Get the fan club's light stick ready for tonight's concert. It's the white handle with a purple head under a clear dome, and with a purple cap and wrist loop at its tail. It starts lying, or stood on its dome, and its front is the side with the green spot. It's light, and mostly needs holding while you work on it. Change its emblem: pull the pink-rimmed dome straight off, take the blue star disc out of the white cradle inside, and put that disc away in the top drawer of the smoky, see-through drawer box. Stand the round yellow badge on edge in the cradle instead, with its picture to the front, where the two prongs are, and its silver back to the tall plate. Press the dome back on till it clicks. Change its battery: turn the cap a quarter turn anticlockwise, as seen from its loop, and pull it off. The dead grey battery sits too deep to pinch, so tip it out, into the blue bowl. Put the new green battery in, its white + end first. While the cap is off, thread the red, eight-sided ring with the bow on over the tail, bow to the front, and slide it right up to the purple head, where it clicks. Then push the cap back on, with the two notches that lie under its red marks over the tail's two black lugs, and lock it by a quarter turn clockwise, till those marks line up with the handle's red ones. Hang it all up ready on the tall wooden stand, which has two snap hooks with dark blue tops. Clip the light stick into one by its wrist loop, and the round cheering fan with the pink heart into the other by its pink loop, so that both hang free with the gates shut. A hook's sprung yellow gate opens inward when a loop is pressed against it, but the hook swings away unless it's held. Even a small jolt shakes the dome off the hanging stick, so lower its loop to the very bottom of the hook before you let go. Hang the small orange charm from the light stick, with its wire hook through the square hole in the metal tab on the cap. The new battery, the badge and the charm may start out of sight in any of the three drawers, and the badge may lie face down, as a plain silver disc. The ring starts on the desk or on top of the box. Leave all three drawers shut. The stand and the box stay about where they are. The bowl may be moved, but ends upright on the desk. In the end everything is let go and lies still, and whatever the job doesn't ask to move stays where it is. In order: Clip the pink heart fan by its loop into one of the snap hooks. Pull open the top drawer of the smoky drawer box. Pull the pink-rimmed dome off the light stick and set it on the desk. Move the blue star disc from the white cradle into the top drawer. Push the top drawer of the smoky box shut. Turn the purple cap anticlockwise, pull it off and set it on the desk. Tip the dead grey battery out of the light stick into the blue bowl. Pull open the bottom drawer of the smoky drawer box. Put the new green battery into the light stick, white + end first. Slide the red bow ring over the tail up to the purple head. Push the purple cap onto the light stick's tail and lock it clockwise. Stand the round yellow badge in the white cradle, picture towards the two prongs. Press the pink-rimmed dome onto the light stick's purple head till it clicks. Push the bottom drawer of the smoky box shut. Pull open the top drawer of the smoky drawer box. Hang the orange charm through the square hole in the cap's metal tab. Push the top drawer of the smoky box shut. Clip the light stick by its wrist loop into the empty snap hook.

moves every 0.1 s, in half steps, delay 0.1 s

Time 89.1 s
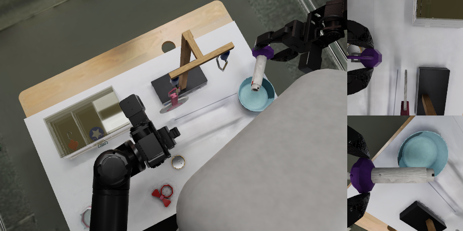C580 R572732346458591504413458526066e626623285 L490734279509599513588486545036e463651197

R514492519519498495490 L487536510479504513490
R501486503526500494490 L476550505473506519490e493494590
R498484484526498494490 L487562510482504512490e483490573
R497486481525496493490 L490568509496504505490
R498490484515498495490 L495548496
